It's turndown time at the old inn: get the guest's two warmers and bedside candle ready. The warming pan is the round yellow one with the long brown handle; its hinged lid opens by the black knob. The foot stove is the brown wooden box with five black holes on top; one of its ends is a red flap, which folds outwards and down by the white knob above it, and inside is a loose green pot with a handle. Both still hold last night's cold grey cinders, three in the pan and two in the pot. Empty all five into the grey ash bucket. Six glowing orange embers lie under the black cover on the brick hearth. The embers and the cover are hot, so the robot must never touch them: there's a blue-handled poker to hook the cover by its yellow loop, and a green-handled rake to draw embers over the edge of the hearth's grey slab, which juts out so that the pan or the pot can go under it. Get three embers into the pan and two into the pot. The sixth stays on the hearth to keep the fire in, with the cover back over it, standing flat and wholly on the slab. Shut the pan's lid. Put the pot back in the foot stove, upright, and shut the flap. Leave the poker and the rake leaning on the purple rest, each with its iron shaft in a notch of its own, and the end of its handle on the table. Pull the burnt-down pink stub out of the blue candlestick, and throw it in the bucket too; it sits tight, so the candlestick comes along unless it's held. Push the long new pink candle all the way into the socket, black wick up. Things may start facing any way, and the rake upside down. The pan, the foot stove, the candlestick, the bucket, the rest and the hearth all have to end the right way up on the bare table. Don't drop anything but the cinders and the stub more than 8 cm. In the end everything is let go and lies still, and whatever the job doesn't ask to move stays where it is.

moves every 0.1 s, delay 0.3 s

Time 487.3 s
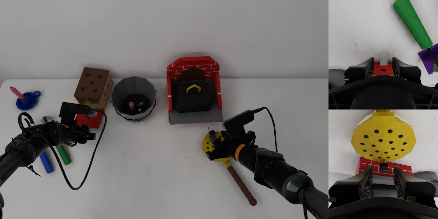C563 R539673316472577557410499457034 L431685324506592539401500516037

L500503506
L500502506
L500500505
L500499504
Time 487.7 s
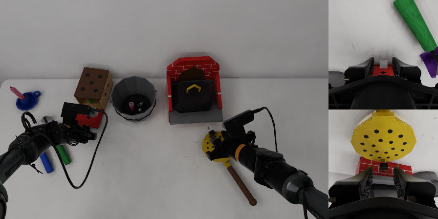C563 R539673316472577557410499457034 L431687325506592539401500517037

L500498503
L500498503
L500499502502500500473
L500499501501500500473
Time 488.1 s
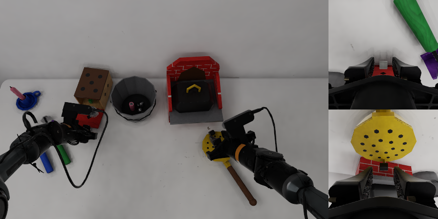C563 R539673316472577557410499457034 L431688326506592539401500516037

L500500500500501500485
L500500499500500500495
L501500499500500500495
L501501499500500500495
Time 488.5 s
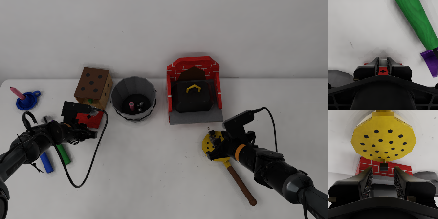C563 R539673316472577557410499457034 L431687326506591541401499516016

L501500499500500500505
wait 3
L500498500
L500495500
L500486502
L501477504
L501470508
L502468511
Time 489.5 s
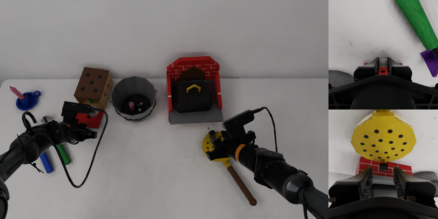C563 R539673316472577557410499457034 L431687327506591541401499516016

L503470514
L503472516
L503474518
L503478519
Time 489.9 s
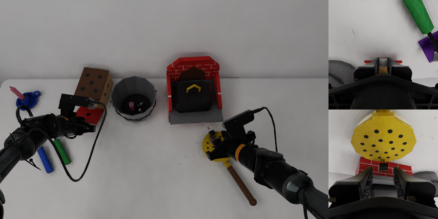C563 R539673316472577557410499457034 L431678330506591541401499517016

L503483520
L504485521
L503487521
L503490521
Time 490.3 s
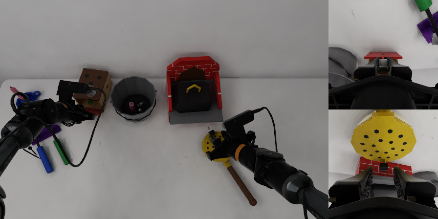C563 R539673316472577557410499457034 L432672337506591541401499517016

L502492514
L502494513
L502495512
L502495513
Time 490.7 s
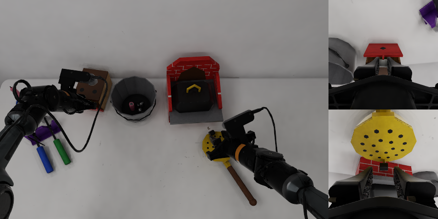C563 R539673316472577557410499457034 L433669343506591541401499517016

L502496509
L501497508
L501497509
L502498510
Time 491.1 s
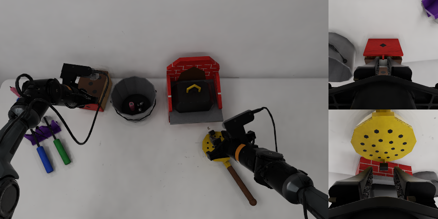C563 R539673316472577557410499457034 L434669347506591541401499517016

L501498508
L501498506
L501498505
L501498505
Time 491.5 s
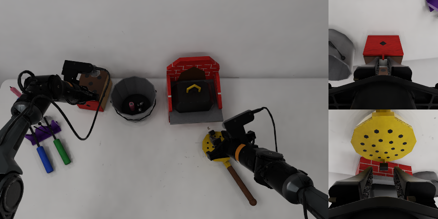C563 R539673316472577557410499457034 L434669349506591541401499517016

L501498505
L501498505
L501498505
L501498504501500500519
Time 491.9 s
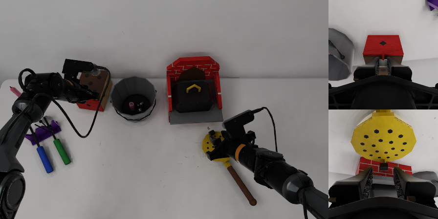C563 R539673316472577557410499457034 L434669349506592540401499517016

L500498502501500500519
L500499501501501500511
hold
hold
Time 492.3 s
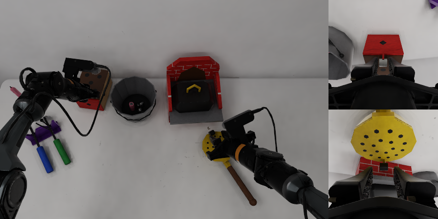C563 R539673316472577557410499457034 L434669351506591541401499516033

L500500498
L500500498
L500501498
hold
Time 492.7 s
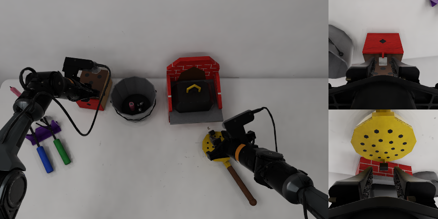C563 R539673316472577557410499457034 L434669351506591541401499516033

hold
hold
hold
hold
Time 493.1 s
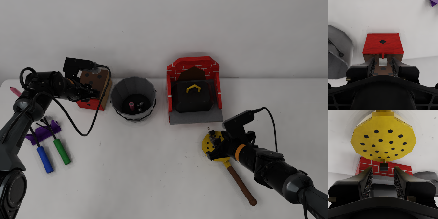C563 R539673316472577557410499457034 L434669351506591541401499517033

hold
hold
hold
hold
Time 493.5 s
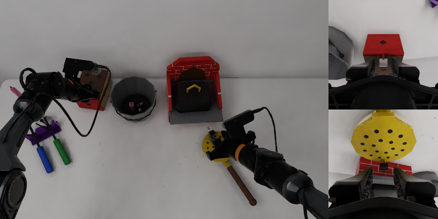C563 R539673316472577557410499457034 L434669351506591541401499517033

R503498499 L500496498
R506496498501502499500 L500493497
R517490494502506498500 L498483491
R526485490503509497500 L497475485
R535481487504512497500 L497476475499499500500
R539479486504513497500 L496481469499498499500
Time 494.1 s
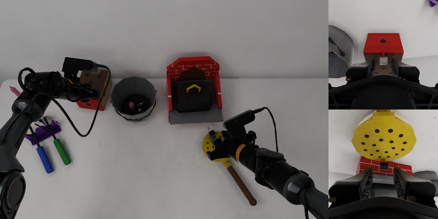C563 R540671315472576558409499458034 L435666350506591542401499517033

R540479486503514497500 L494489463501498499500
R540479486503514498500 L492493461503497498500
R539479485502514499500 L492493461505497498500
R539479484501514500500 L492492462506497499500
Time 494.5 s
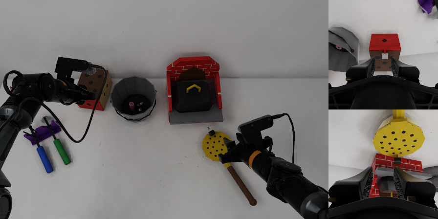C563 R551664311483574565405504470034 L434659341507590542401500516033

R539479484499515502500 L493492463508497499500
R539480484499514503500 L493492463509496499500
R537481483499514505500 L493492463509496499500
R535481483500513506500 L492491463510496499500
